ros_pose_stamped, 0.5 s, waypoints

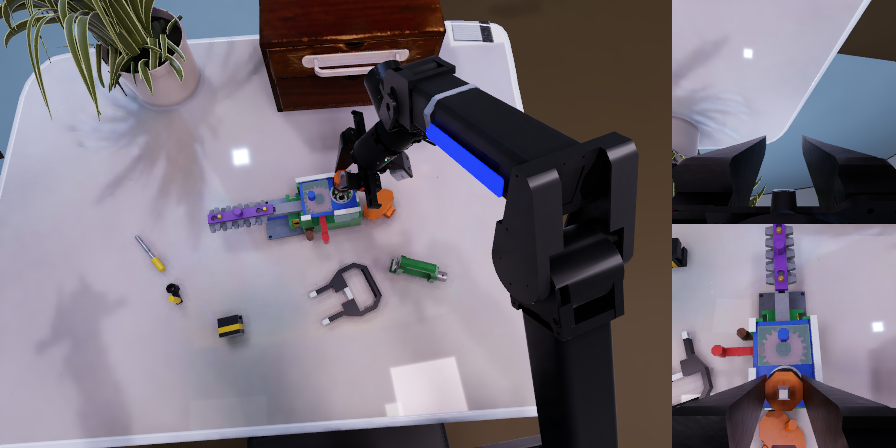R 478 -79 165, 1 52 -86, 100 -4 -1, 30. L 564 531 228, 49 28 -83, -24 95 18, 36. Camera 206 -40 759, 30 -3 -95, -16 -99 -2
right_pose: {position: {x: 0.4778, y: -0.0788, z: 0.1651}, orientation: {x: -0.695, y: -0.668, z: -0.191, w: 0.188}}
right_gripper: {position: 0.0302}
left_pose: {position: {x: 0.5636, y: 0.5310, z: 0.2282}, orientation: {x: -0.093, y: 0.952, z: 0.120, w: 0.267}}
left_gripper: {position: 0.0359}

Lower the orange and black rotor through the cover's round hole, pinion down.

right_pose: {position: {x: 0.4790, y: -0.0788, z: 0.1484}, orientation: {x: -0.695, y: -0.667, z: -0.191, w: 0.188}}
right_gripper: {position: 0.0175}
left_pose: {position: {x: 0.5636, y: 0.5310, z: 0.2281}, orientation: {x: -0.094, y: 0.952, z: 0.119, w: 0.267}}
left_gripper: {position: 0.0365}
